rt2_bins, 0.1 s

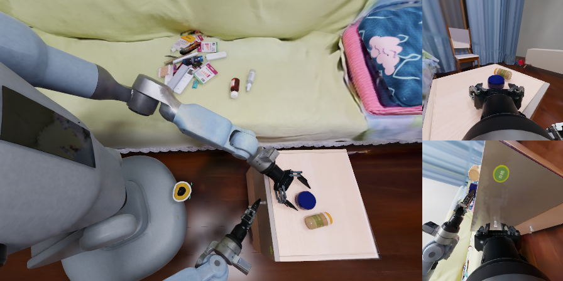R 478 -190 266, 84 46 -27, -12 -32 -94, 41. L 611 -239 368, 47 -81 -35, -86 -50 -1, 95. Camera 276 -199 1082, 14 38 -91, 93 -37 -1

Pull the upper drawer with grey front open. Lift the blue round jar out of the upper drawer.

0 128 128 128 128 128 128 255 128 128 128 128 128 128 123
